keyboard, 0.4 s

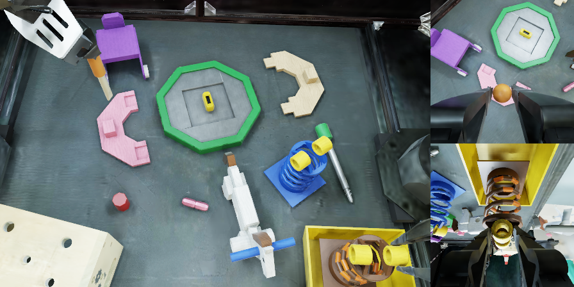R 292 529 82, -64 77 4, -4 2 -100, 28. L -169 427 362, 37 87 33, 69 -2 -72, 19. Camera 699, 4 90 44, 100 -5 0

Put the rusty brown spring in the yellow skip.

R> f15 x28 L> x19
